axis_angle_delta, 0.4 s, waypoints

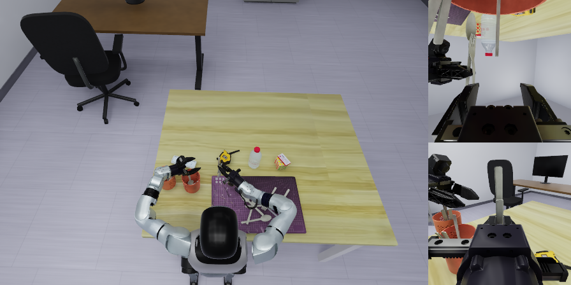R 369 25 196, 63 78 0, 78 -63 1, 9. L 372 141 198, 52 -82 -25, 84 54 -3, 56. Camera -184 20 1184, 57 4 -82, 9 -100 1

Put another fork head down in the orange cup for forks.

right position: 0.0 0.1 0.1; rotation: -0.06 -0.17 -0.98 0.2; gripper: 0.0
left position: 0.0 -6.2 5.5; rotation: -0.11 0.40 0.91 5.3; gripper: 5.6
